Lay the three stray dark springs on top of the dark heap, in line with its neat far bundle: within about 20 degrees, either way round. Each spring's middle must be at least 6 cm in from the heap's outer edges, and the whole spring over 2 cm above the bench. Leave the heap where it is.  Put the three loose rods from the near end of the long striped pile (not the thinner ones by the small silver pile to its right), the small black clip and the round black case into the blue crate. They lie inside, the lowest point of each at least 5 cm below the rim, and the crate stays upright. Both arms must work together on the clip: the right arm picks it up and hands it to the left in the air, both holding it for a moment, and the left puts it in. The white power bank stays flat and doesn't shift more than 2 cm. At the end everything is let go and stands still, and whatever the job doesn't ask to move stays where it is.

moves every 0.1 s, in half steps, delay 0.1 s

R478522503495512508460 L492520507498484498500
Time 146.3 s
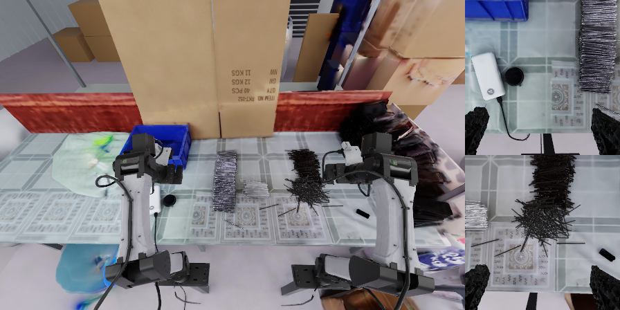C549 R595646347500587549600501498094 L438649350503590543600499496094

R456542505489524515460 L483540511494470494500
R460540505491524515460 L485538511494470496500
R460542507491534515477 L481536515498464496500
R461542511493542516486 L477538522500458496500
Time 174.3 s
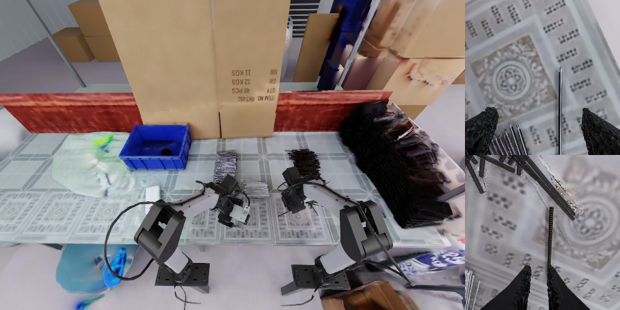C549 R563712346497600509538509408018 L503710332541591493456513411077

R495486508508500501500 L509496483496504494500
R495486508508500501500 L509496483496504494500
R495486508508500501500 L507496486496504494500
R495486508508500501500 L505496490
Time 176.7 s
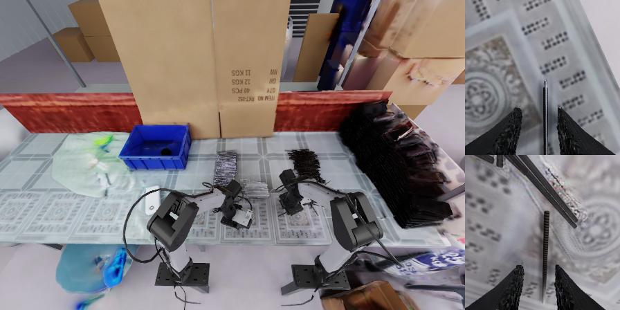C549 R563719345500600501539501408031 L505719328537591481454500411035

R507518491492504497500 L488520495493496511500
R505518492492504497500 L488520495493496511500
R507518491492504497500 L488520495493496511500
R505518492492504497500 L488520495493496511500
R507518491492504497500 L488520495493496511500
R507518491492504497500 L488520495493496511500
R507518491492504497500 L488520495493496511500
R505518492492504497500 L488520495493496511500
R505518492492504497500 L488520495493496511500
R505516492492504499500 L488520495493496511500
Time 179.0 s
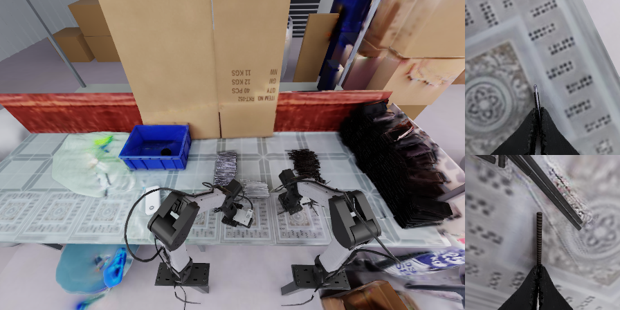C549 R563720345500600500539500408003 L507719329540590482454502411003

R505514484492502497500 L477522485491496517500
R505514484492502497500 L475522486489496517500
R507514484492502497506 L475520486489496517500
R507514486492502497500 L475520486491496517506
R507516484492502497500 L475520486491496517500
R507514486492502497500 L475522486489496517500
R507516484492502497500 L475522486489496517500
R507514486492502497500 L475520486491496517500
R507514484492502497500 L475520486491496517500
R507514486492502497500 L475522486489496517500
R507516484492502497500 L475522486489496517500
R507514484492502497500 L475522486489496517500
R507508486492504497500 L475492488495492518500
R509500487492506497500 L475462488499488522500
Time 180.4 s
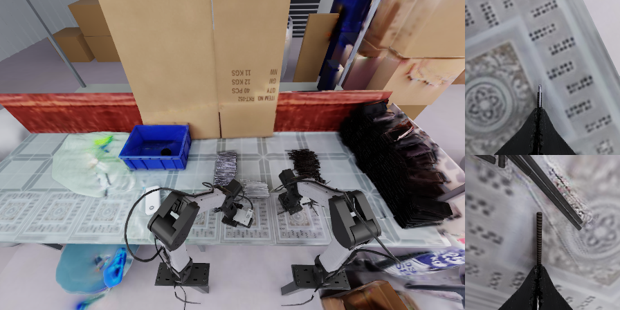C549 R563720345500600500538500408003 L507719329540590482455502411003

R509498487492506497500 L475454488500486524500
R509492487492506497500 L470430504505482522500
R509486487492506499500 L468412528511478519500
R509480489492506497500 L462404537513476519500
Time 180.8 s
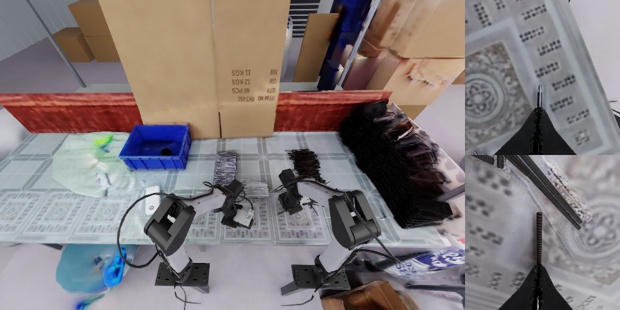C549 R563720345500600500537500407003 L505713327534592483458499409003

R509470491494508498500 L447414548511466521500
R510462497496510498500 L430432557509458521500
R510462497496510498500 L425450555505458522500
R512456499496510498500 L424456559507456520500
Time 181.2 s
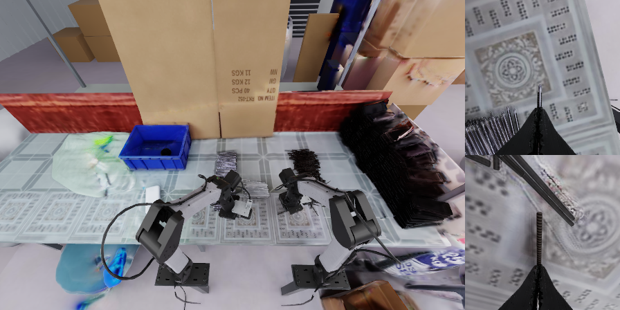C549 R563718345500600498535498406003 L501704334532595491470501405003

R512450499498510498500 L426454563509456517500
R514450497498510500500 L432458561509460515500
R514450497498510500500 L430454565511458515500
R516444499500512500500 L428454567511456515500
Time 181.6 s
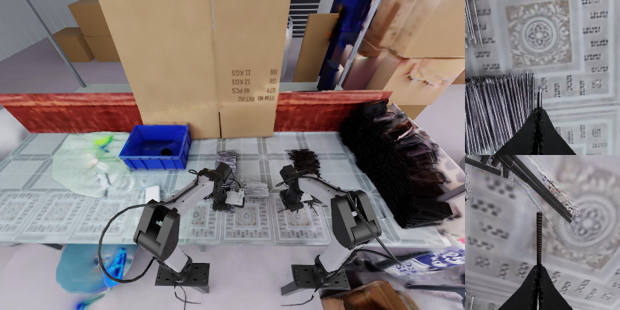C549 R564714346501600497532497405003 L491700343527596500490502401003

R514444501502510500500 L432458563511458513500
R516442503502510500500 L428460565511456513500
R520442503502510500500 L426464565511456513500
R520444505502510500500 L432466563509458511500
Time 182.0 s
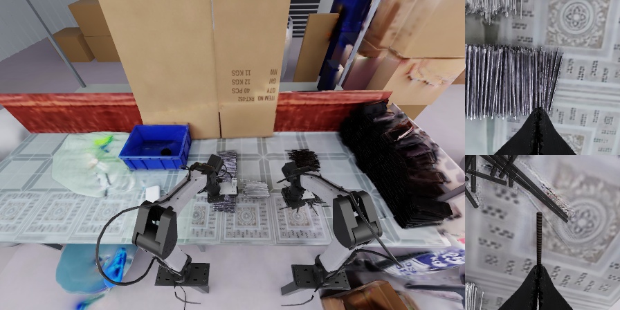C549 R565711347501600497529497404003 L484696351524597508506506400003

R522446507502510500500 L430466567509456511500
R525448508502510500500 L426468569509454511500
R525452508500510500500 L430472563509458509500
R527458510500508498500 L428470565509456509500
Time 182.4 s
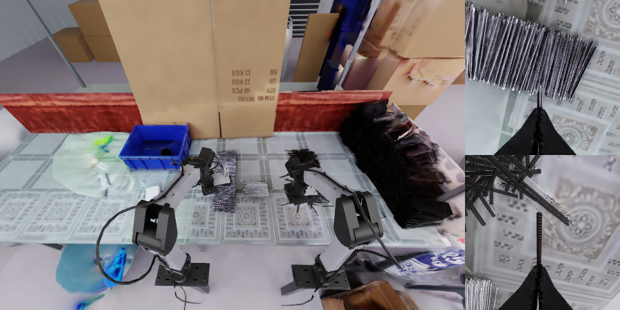C549 R568706350500600498525498403003 L476692361521596517525511404003

R527466510498508498500 L426468569511454507500
R526472506498506498500 L432470567511458507500
R529480508496506498500 L426468569512456505500
R531484510494506498500 L424466571512454505500
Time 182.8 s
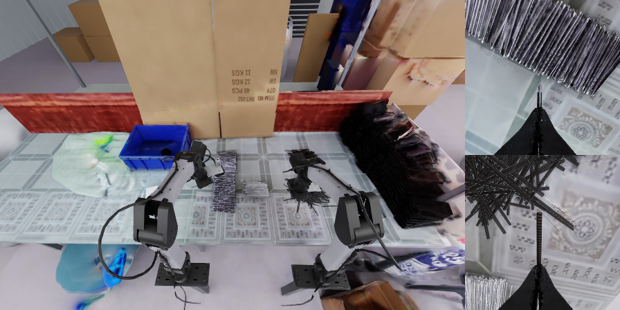C549 R571703354500600500520500402003 L467689370517596524543514411003

R529486512494504498500 L430466569514456505500
R529486514496504498500 L427464575516454503500
R529486512 L427464577518454503500
R527486510496502498500 L429464579518456503500
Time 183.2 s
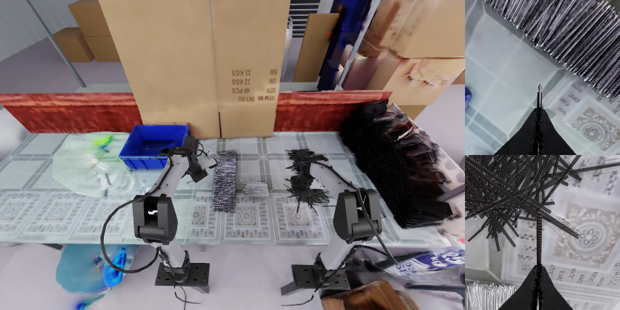C549 R575702357500600500516500401003 L459686378513595529559516421003

R529488512496502498500 L425460583520454501500
R529488514496502498500 L423458585522454499500
R527488512496502498500 L427460581522456499500
R529486512496502498500 L423460583524456498500
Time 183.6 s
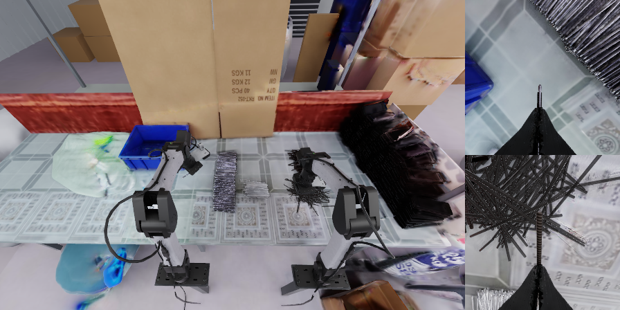C549 R578702361500600500513500401003 L451683387510592537573518434003

R529486512496502498500 L423458585524454498500
R529486510496502498500 L427458581524456498500
R529488512496504498500 L421458585524454496500
R529488512 L417458586526454494500
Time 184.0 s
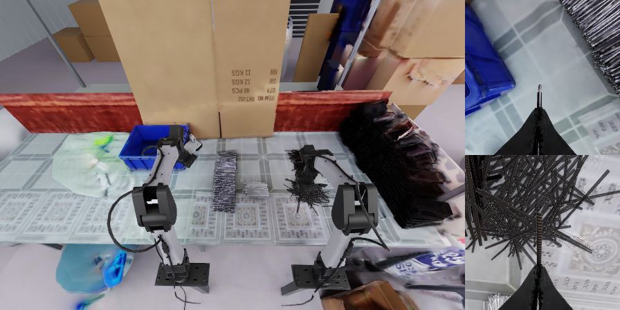C549 R581702364500600500510500400003 L444680396507590544584519448003

R527488512496502500500 L419460583526456496500
R529488512496502500500 L417462584526456494500
R529488512496504500500 L417462586528456492500
R527488510 L421460583528458492500
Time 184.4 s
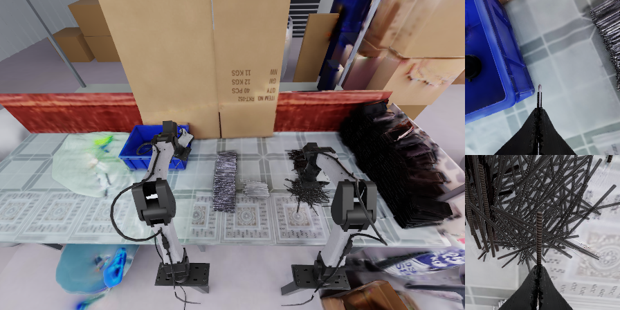C549 R585702368500600501507501400003 L436678405504587550591517463003

R527488510496502500500 L417462584527458490500
R527488510494502500500 L417462586529456490500
R525488510494502500500 L423462583529460490500
R527490512494504500500 L421466583529460488500
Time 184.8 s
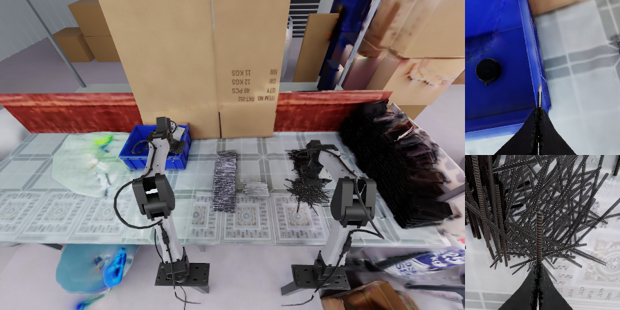C549 R589702372500600501504501400003 L426677416500582557597513482003

R527490510494504500500 L417466586531458486500
R524490506 L421464581531462488500
R526494506496504500500 L421480579529462486500
R527496508 L423492581529464486500
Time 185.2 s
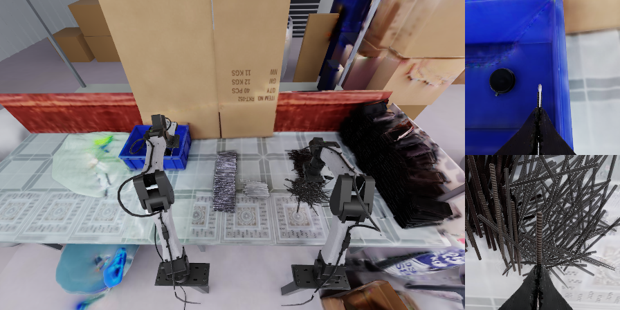C549 R592702376500600501501501400003 L418677425496577563600507498003

R525498508494504500500 L431498579527468486500
R523502509 L442520568519476491500
R520506505 L452534557512482495500
R520508503 L459544553508488499500
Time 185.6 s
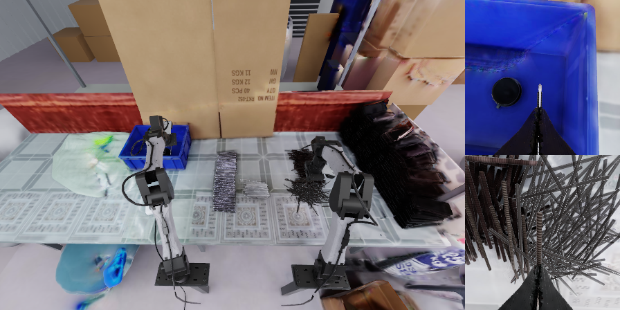C549 R595704378500600501499501400003 L412685433494576565600501508003

R518504501496500500500 L465528544508490501500
R514506499 L466534536506492502500
R512510501 L468538534506492502500
R512516503 L468546534506490502500
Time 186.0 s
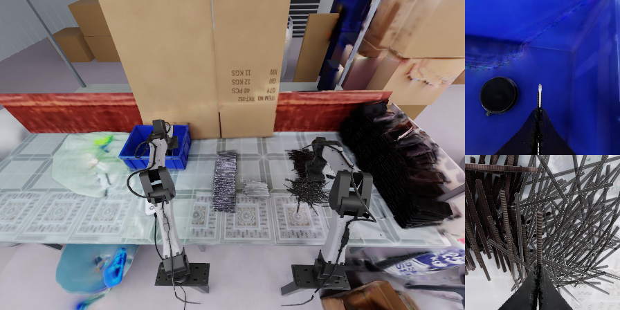C549 R596705379500600499498499400003 L411695436495578562600500509003

R512518503 L470540532506492504500
R512520501 L470536532506492504500
R510520499 L470524534508492503500
R508520497 L470516534510492505500
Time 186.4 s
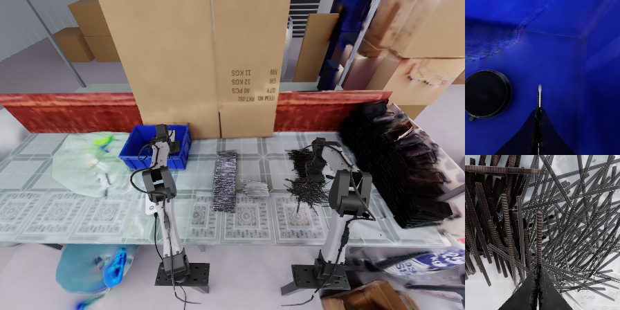C549 R596708379500600500498500400003 L411706438496581558600499509003

R508520497 L472512530508492505500
R508518497 L474508528508492505500
R508516497 L472504528508492505500
R508514497 L473504522506490506500
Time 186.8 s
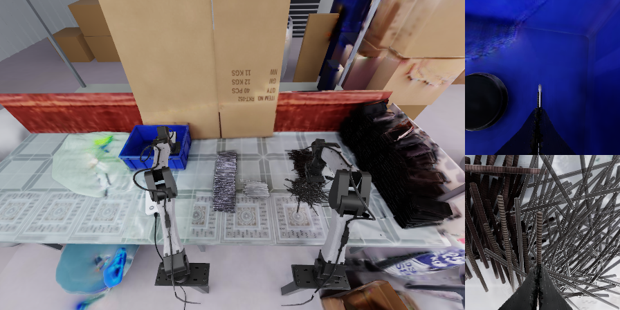C549 R597709380500600500498500400003 L410710440496581558600499509003

R508512497 L473506518506490504500
R508514495 L473508514504490504500
R508514495 L473510514504490504500
R508514495 L473508516504492504500
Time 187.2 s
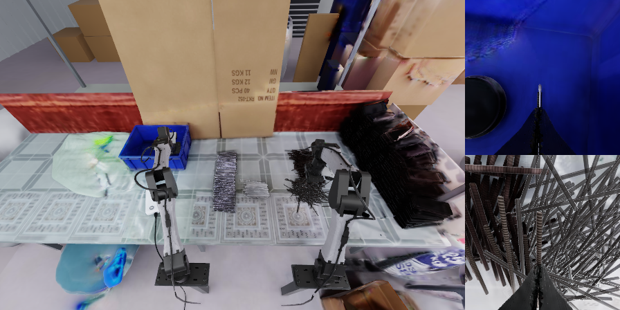C549 R597710380500600500498500400003 L410712441496581558600499509003

R508510495 L475502514504492504500
R508508495 L475494512504490506500
R508508493 L476492508504492504500
R508508493 L474492508504490504500
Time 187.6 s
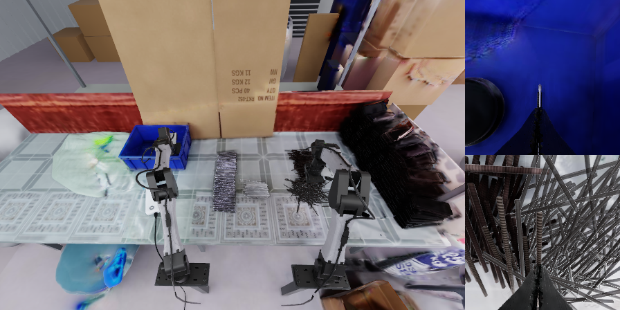C549 R597711380500600500498500400003 L410713441496581558600499509003

R508508493 L474492508504490504500
R508506495 L476492508504492504500
R508506495 L474492508504492506500
R506506496 L474492508504490504500
R506506496 L476492508504492504500
R504506496 L474492508504492504500
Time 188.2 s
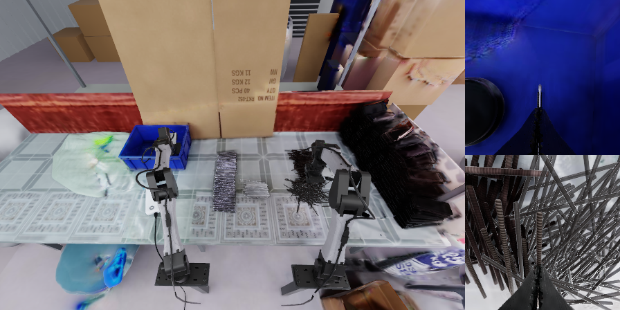C549 R597711380500600500498500400003 L410713441496581558600499509003

R504506496 L474492508504492506500
R504506496 L476492508504492506500
R504506496 L476492508504492506500
R504504496 L474492508504492504500
R504504498 L474492508504490504500
R504504498 L476492508504492506500
R504504498 L476492508504492506500
R504504498 L474492508504490504500
R504504498 L474492508504490504500
R504504498 L474492508504490506500
R504502498 L474492508504492506500
L474492508504490506500
L472492508504490506500
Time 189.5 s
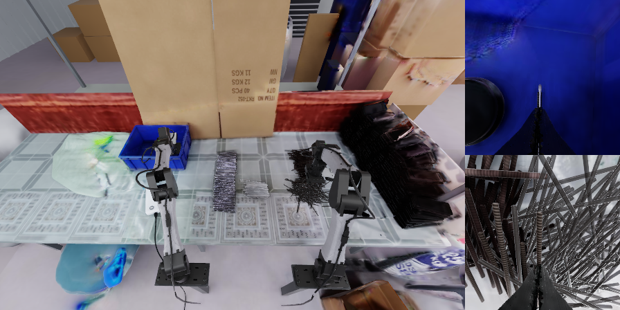C549 R598711379500600499498499400003 L410713441496581558600499509003

L472492508504490504500
L472492506504490506500
R500500498500500500516 L472492508504490506537
R500500498500500500516 L474494508504492506537
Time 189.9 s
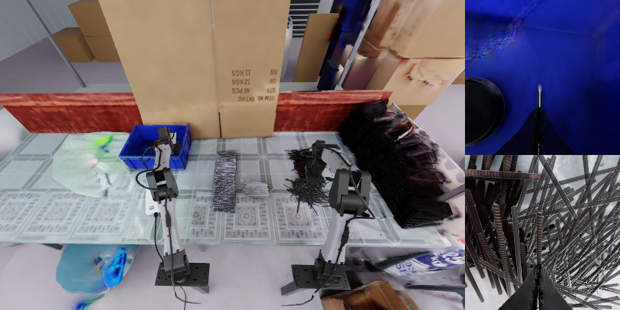C549 R598712379500600499499499400005 L410713441496581558600499509010

R500500500500500500511 L472492508504490506523
L474494508504490506500
L474494508504492506500
L472494506504490504500
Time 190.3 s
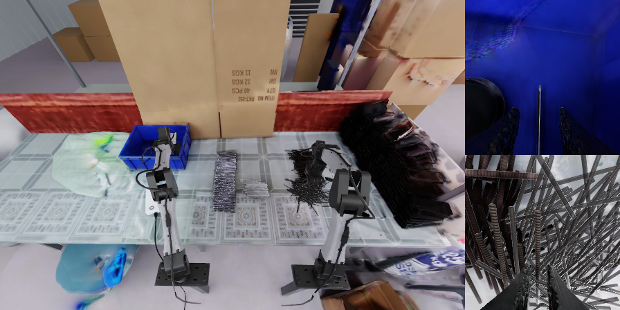C549 R598712379500600499499499400018 L410713441496581558600499509039

R500490502 L474464498506490506500
R500484502 L475436490508490505500
R500484502 L477432487508492505500
R500478502 L475388490516492507500
R500474502502500500500 L475352492521492509500
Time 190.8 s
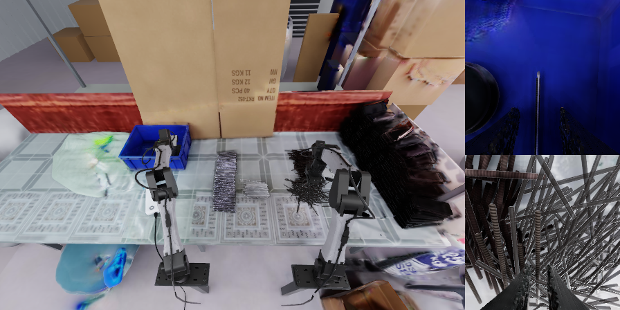C549 R598712379500600499499499400018 L411715438497584555600498509039

R500468502 L475336488523492509500
R500468500 L475362492520492507500
R502464498502500498500 L479378479516492507500
R502460496 L482392469510492505500
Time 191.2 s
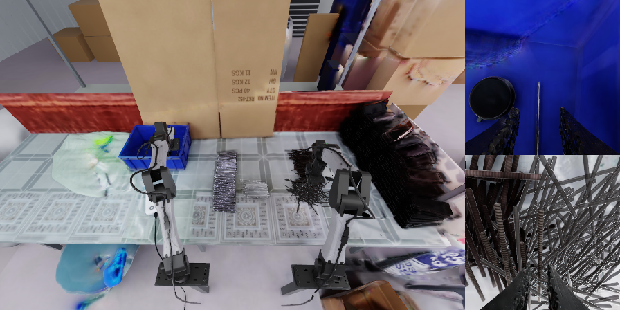C549 R598711379500600499499499400018 L411697438495578562600499509039

R504456494 L483390461510492503500
R504456496 L482396471512492505500
R506452494504502498500 L495398458509498507500
R507446489 L511406447503506510500
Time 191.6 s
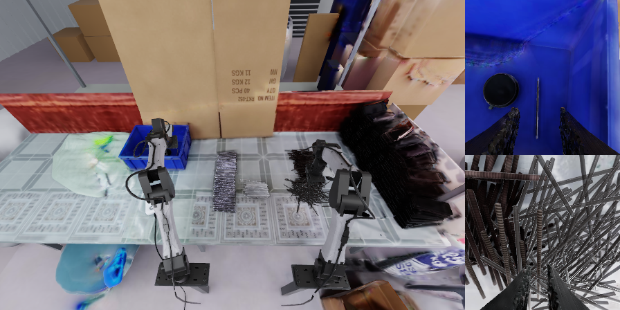C549 R598710379500600499499499400018 L412688433495578563600500509039

R509442489506500498500 L516418443499510510500
R513438487508500497500 L530430438497520512500
R517432485510500497500 L542446433493526514500
R515432483510500497500 L546460439493528514500
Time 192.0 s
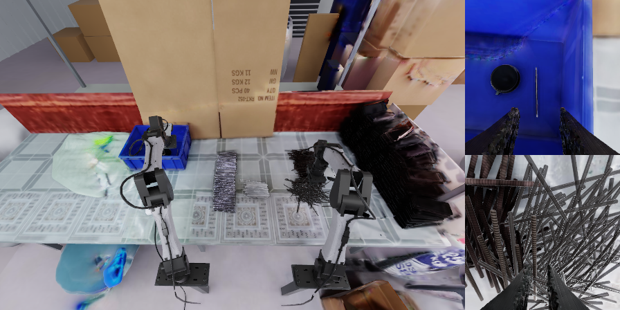C549 R599709378500600498498498400018 L415682425496580559600502503039

R517438477508500495500 L554464440493532514500
R516448469506498496500 L556468440493534514500
R514458467 L546468443495532512500
R516462467 L548468441495534512500
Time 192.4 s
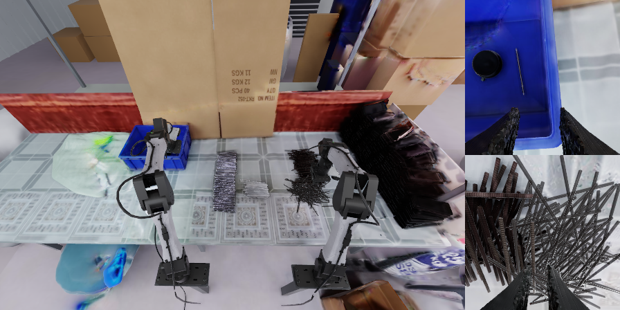C549 R603705376501600500498501400018 L425683415503585552599506484039

R518462471506500498500 L552470438495536512500
R516462475508500497500 L548474443497532512500
R519462479510498495500 L554476440497536510500
R519462483512498495500 L556480436497538510500
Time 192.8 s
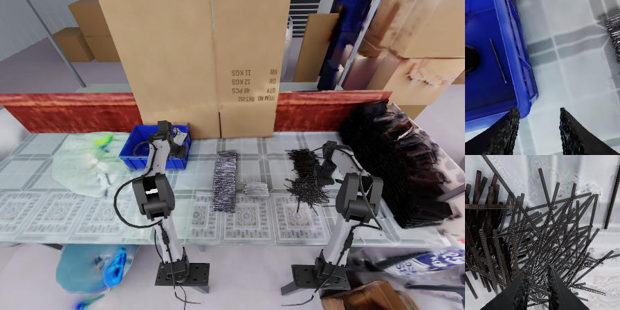C549 R605705372501600499497499400018 L433683407508588547595508469039

R517464487514498495500 L546480443497534508500
R521464489514498495500 L550484441499536508500
R523464488516498495500 L552488438498538506500
R521464491514498495500 L548490441498534506500
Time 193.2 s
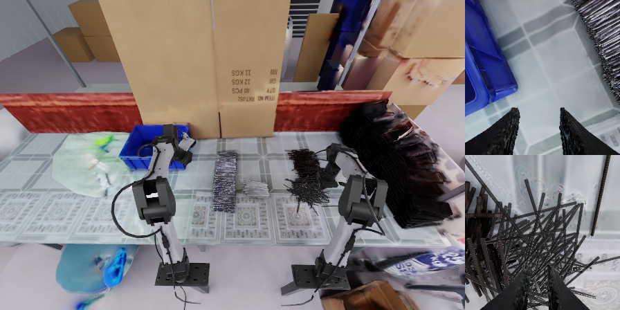C549 R608705368501600499498499400018 L442685397515591539586507450039

R521466491514498495500 L552488442500536504500
R521466491516498495500 L554490440500538504500
R517468491514498495500 L548490445500536502500
R519466491516498495500 L550492443500538502500
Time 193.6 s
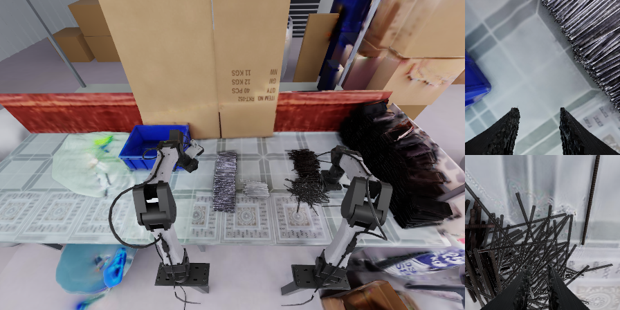C549 R611706364501600500498500400018 L451688388522592533575506434039

R522466493516498493500 L552494438502540500500
R520466493516498493500 L548496441500536500500
R520468493514498493500 L552496440502538500500
R522468493516498493500 L554496442504540498500
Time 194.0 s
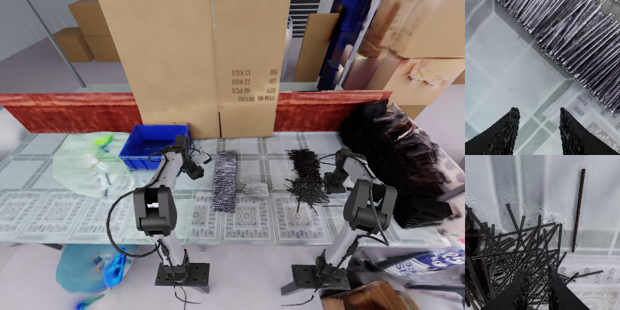C549 R614705362502600501498501400018 L459690381527593526563504422039

R520470493514498495500 L548496445504536498500
R523470490514498493500 L552496444506536496500
R524470492516498493500 L554496444506538494500
R520472493516498493500 L551496449506536494500
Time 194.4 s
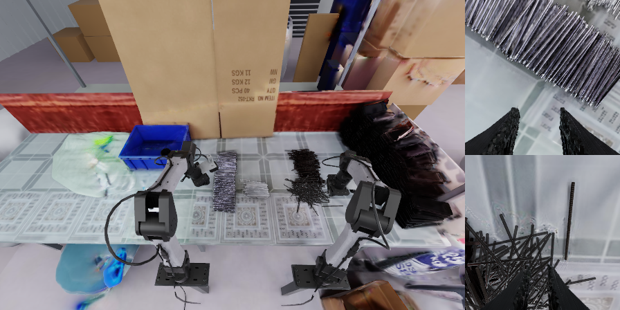C549 R617706359502600502498502400018 L467693371533593518548501412039

R520472493516498493500 L553496452510538493500
R522474495516498493500 L555498448509538491500
R520476495514498495500 L551496453509534491500
R520478495514498495500 L555496454511536489500
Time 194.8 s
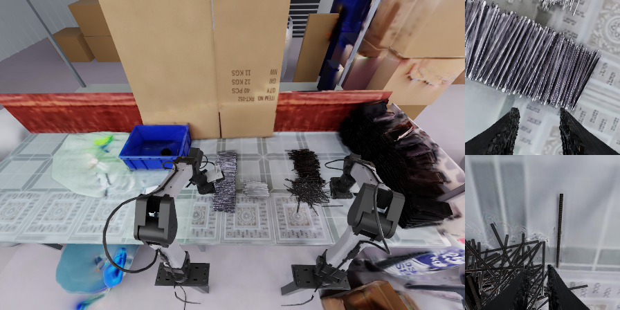C549 R620707356503600503498503400018 L477697360540591509527498404039

R518482497514498495500 L557498454513538487500
R514482499514498495500 L551500457511534487500
R512484501516498495500 L553508458513534485500
R512486505516498495500 L554514464515534485500
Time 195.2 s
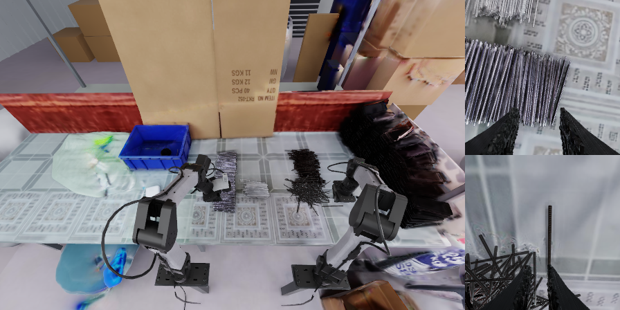C549 R623709353503600503498503400018 L485700352545589503510498401039

R510486505516498495500 L552516467515532485500
R509486511516498495500 L545518481515526489500
R505484514516498495500 L536516496517518491500
R505482516514498495500 L528516504518514493500
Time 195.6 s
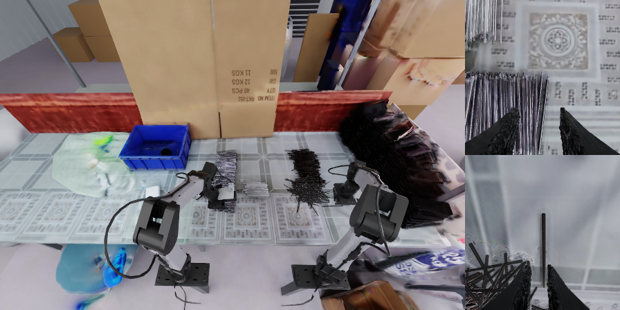C549 R624712352503600503498503400018 L491705346549587498496500400039

R503480516514500495500 L522516505516510495500
R503480514514500495500 L518514507512508495500
R503480512512500497500 L514512507510506497500
R503480512512500497500 L512512505508504497500
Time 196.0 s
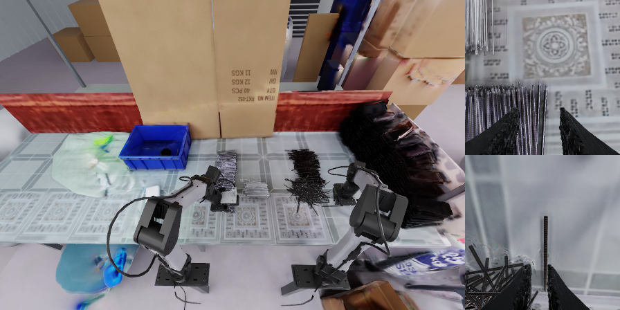C549 R624713352504600504498504400018 L494708346551586500491505401039

R503478512512500497500 L512516503506504498500
R503480512512500497500 L510518499504504500500
R501482510512500497500 L510518501504504500500
R501482512510500497500 L508514503
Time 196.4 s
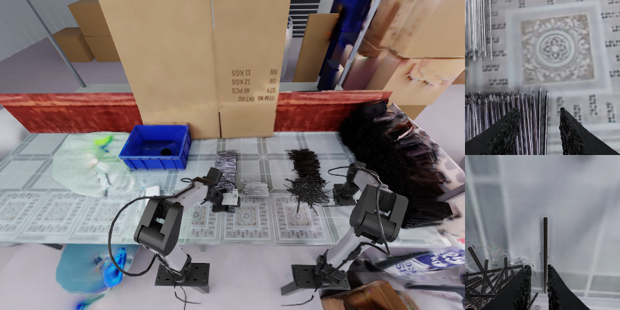C549 R624713352504600505498505400018 L496710345551586501489508401039

R501478512510500497500 L504510504
R501476512512500497500 L500506504
R501476512512500497500 L500506504
R501476514512500497500 L500506502
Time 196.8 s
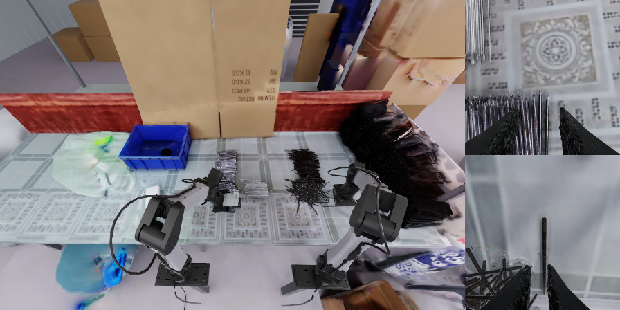C549 R624714352504600505498505400018 L497711345552586501488509401039

R501476512510500497500 L498506502
R501476512510500497500 L498506500
R501476512510500497500 L498506500
R501476512510500497500 L498506500
R501476512510500497500 L498506500
R501476512510500497500 L498506500
R501476512510500497500 L498506500
R501480512510500497500 L500504502
R499486510508500499500 L500504502
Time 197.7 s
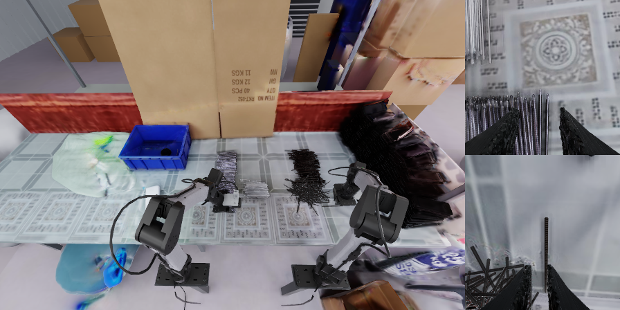C549 R624712353505600507498507400018 L497711345552585501488509401039

R499494508 L500504502
R496500504
R496500504
R496500504
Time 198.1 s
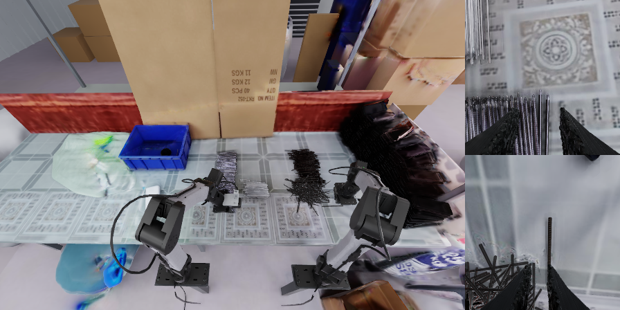C549 R625711353506599508498508400018 L497712345552586501488509401039

R496500504
R498500504
R496500504
R498500504
hold
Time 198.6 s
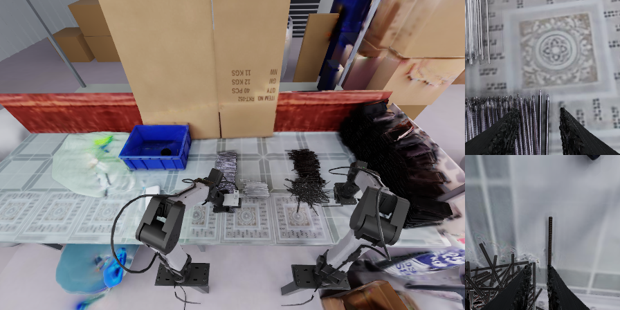C549 R624711353505599509498509400018 L497712345552586501488509401039

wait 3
R500512500498498502514 L498510498498500502500
R502524498494498502514 L496522496494500502500
R502536494490498505507 L495532492488500505500
R501548490486498507500 L495534490486500505500
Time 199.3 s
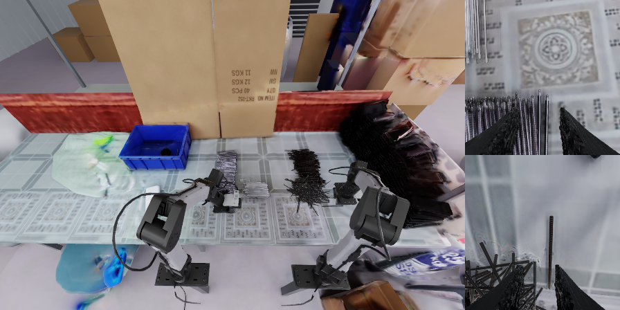C549 R624711353505599509499509400031 L497714345551586498487506401039

R499552490484498507500 L495526490490500505500
R497550488485498509500 L495518492492500503500
R495544490486498507500 L496514494494500502500
R497540490488498507500 L495516492494500502500
